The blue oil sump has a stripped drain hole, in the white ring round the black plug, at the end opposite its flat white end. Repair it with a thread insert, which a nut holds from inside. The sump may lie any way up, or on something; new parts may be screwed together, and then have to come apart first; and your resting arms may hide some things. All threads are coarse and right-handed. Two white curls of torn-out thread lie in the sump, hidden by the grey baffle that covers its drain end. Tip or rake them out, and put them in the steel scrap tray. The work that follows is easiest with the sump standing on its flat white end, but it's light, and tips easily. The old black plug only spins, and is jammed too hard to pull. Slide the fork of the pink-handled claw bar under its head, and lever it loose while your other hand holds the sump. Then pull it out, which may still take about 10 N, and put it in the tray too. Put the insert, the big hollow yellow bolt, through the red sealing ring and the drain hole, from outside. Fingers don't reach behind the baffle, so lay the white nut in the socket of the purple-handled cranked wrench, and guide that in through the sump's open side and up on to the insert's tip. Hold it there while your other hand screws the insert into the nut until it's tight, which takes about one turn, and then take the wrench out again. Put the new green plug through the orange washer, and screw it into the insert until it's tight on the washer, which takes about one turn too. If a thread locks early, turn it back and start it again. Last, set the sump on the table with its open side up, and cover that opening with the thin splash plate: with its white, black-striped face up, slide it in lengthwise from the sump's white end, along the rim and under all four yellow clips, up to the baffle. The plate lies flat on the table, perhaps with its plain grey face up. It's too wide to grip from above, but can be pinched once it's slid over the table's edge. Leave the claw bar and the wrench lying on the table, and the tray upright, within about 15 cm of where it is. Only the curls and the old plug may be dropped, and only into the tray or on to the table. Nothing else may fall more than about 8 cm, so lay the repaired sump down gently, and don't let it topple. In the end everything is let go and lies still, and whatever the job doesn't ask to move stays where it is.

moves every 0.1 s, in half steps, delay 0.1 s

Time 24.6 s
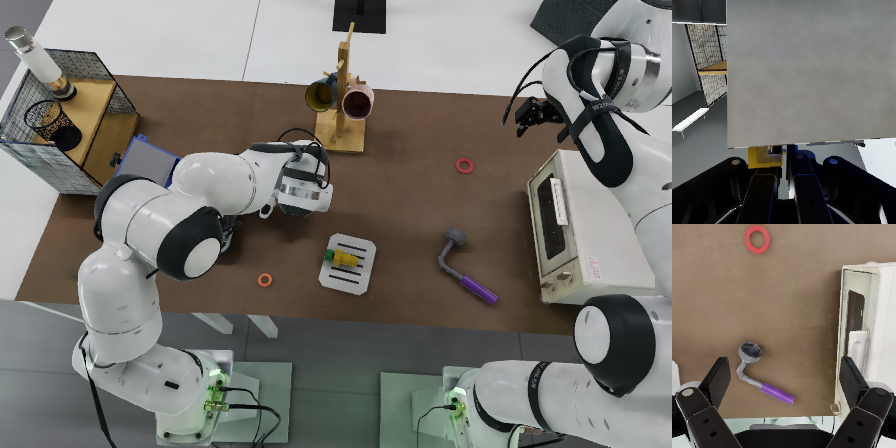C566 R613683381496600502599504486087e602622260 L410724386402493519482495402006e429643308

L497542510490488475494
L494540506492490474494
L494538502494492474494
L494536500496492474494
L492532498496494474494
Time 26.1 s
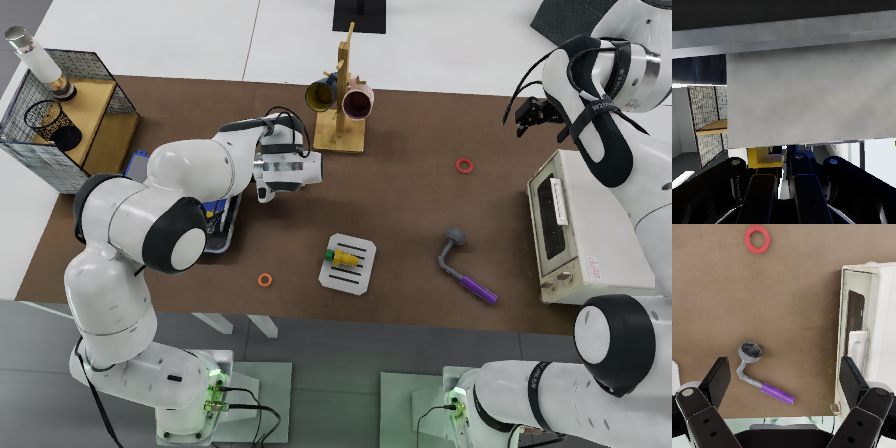C566 R613683381496600502599504486087e602622260 L405734390403522511487491401006e423641308

L501512482501500490494
L501510482501500490494
L501510482501500490494
L501510482502500492494
L501508486502500494494
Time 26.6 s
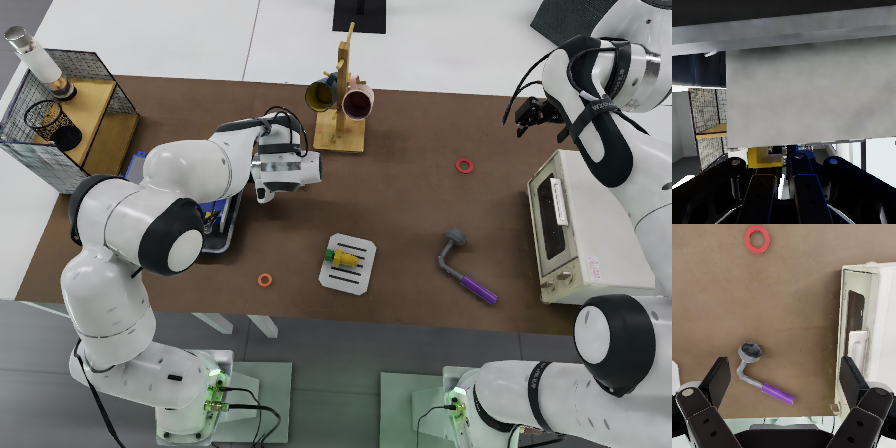C566 R613683381496600502599504486087e602622260 L405734389404525511487492401006e422640307

L499508490
L498508496
L496508498
L496508500
L498508500
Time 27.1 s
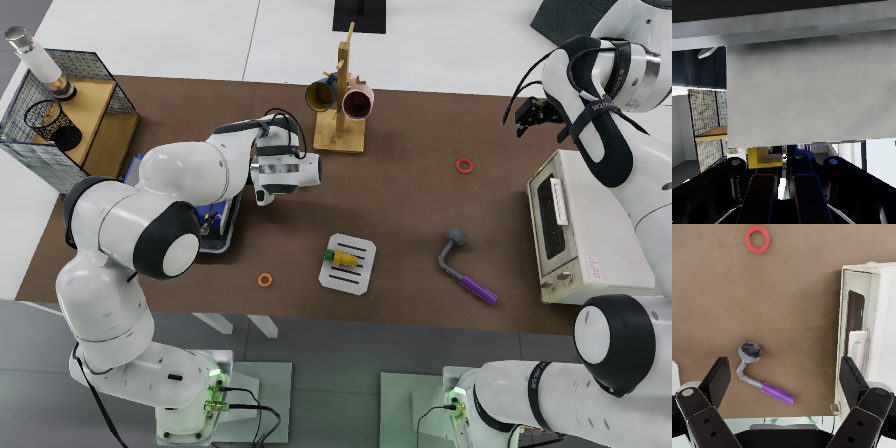C566 R613683381496600502599504486087e602622260 L405734388404526511486492401006e421639305

L500508502
L500508502
L500508502
L500508502
L500508502
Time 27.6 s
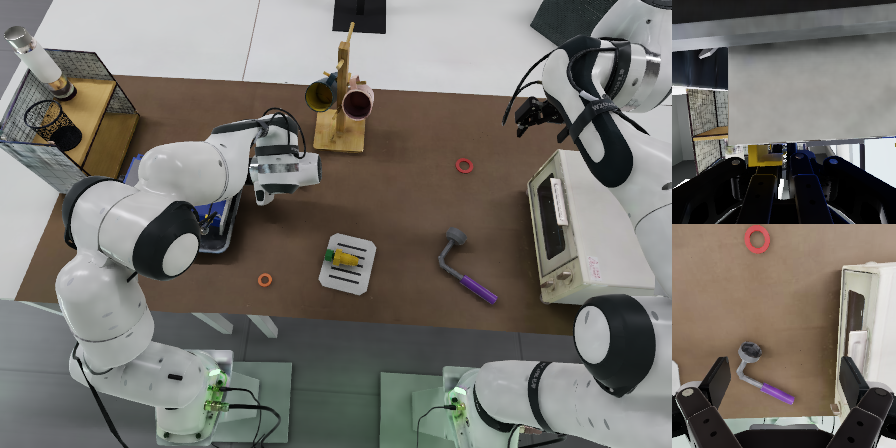C566 R613683381496600502599504486087e602622260 L405735388404526511487493401006e421639305

L500506502
L500506502
L500506502498500500520
L500506502498500500520
L500506502498500500520
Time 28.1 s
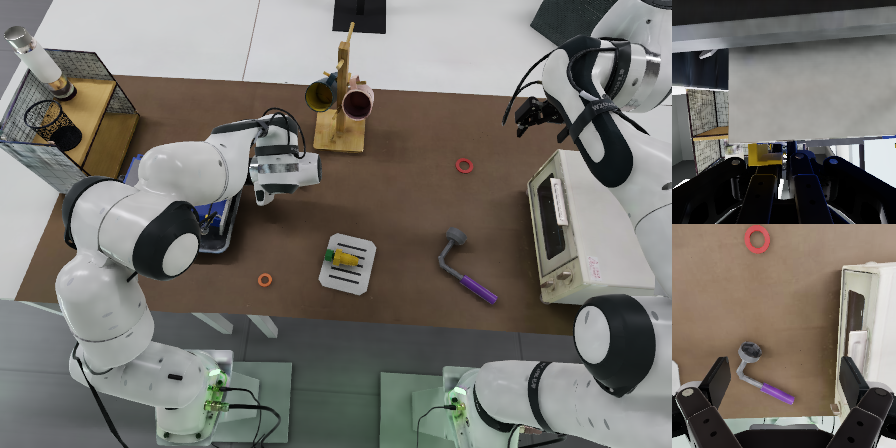C566 R613683381496600502599504486087e602622260 L404735388404526511487493401015e421639305

L504506502500500500511
L506504504
L508504504
L508504504
L508504504
L508504504
L508504504
L508504504
L508504504
L506506502499500488500
L506506502501498478500
L506508502502496462500
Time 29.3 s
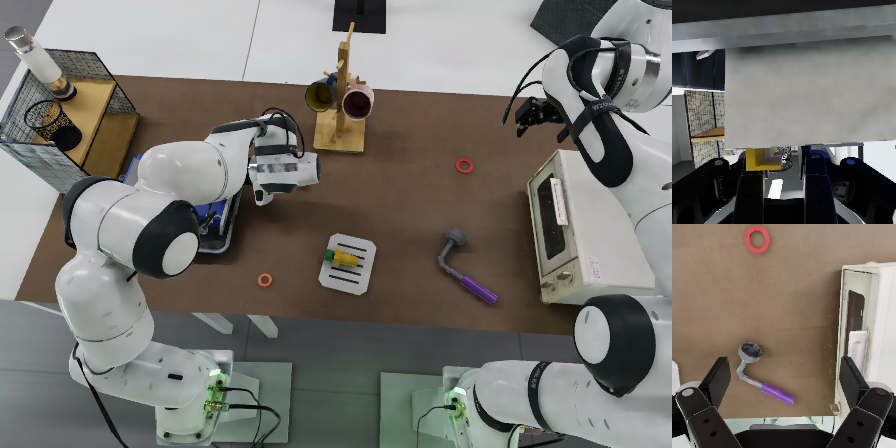C566 R613683381496600502599504486087e602622260 L404735388404528510488493401026e420638304

L504506500503496450500
L502504498503498444500
L494494492501498444500
L487484487499500446500
L485478483497502446500
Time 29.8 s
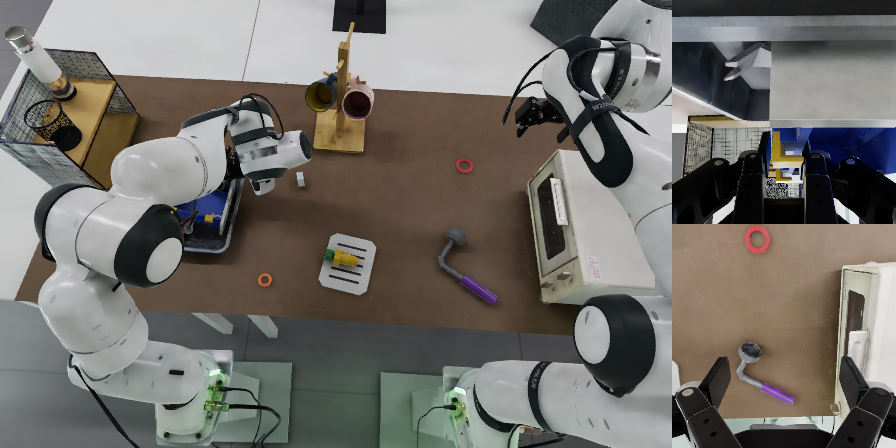C566 R613683381496600502599504486087e602622260 L406740390419558507491499400026e415633298

L485478483495504446500
L485480481495504448500
L485482481495504448500
L485484481495506448500
L485486483495506448500
